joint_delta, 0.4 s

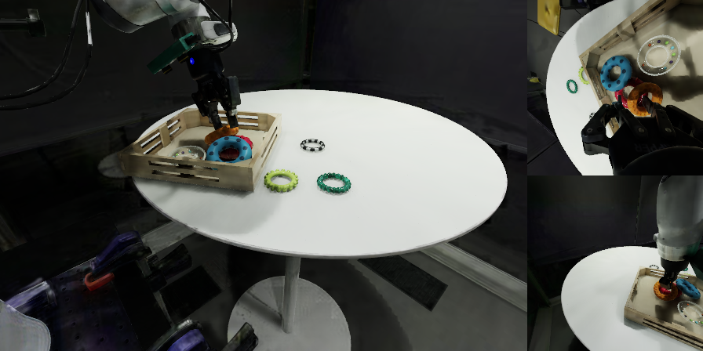R joints 26 13 3 -124 -27 122 37, 481 183 67, 1 -40 -92, -18 90 -39, 51. Camera 167 -317 291, 55 64 -53, 75 -66 -2

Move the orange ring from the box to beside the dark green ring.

R499515497504495513512499
